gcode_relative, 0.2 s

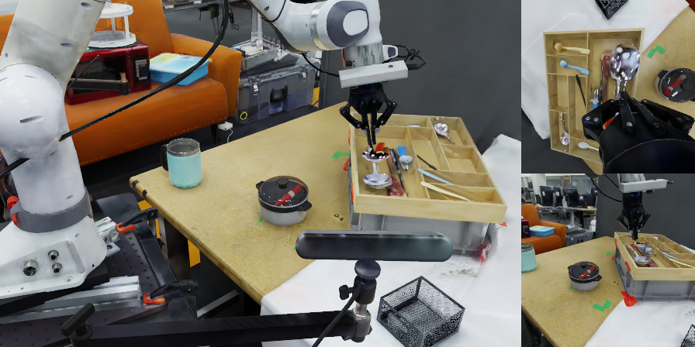R 684 -46 211, 7 -25 -97, -85 49 -19, 6. Camera 10 -830 710, 38 77 -51, 90 -44 0

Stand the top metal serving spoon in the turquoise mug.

G91 G1 X0.3 Y-0.2 Z0.3 A0.0 B0.0 C0.0 S0.0
